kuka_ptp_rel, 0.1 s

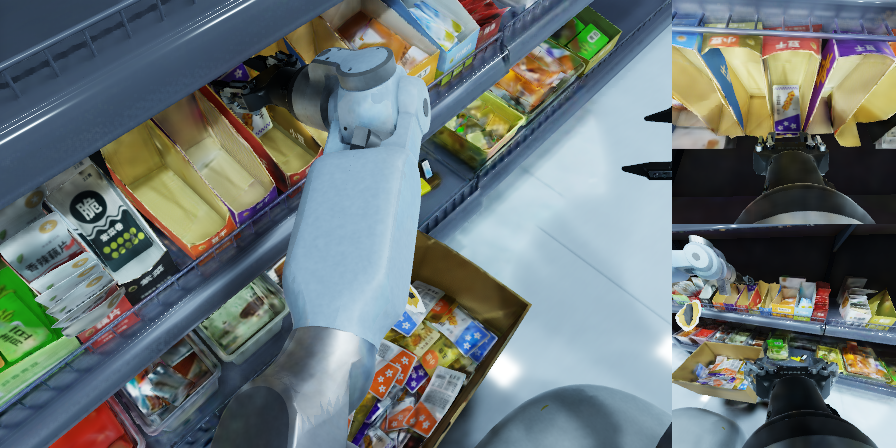R joints -113 77 72 135 19 -32 -37, 297 -340 612, 79 19 -59, 24 -97 0, 103. L joints 6 -78 36 -75 108 -14 60, 748 -3 652, 91 3 -41, -4 100 -1, 57. Camera 228 291 1179, 38 -37 -85, -69 -72 0

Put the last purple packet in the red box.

L: GRIP(53.6)
